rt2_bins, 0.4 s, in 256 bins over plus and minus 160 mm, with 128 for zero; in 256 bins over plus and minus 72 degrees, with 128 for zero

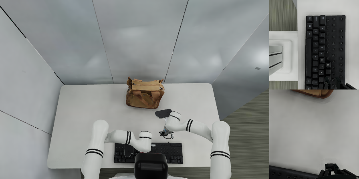R 318 -129 55, 0 -1 -100, 24 -97 1, 14. L 217 14 69, -1 -1 -100, 100 0 -1, 19. Camera 67 53 1246, 43 2 -90, 2 -100 -1

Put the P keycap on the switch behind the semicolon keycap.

0 97 162 128 129 128 57 255 152 191 130 128 128 128 147
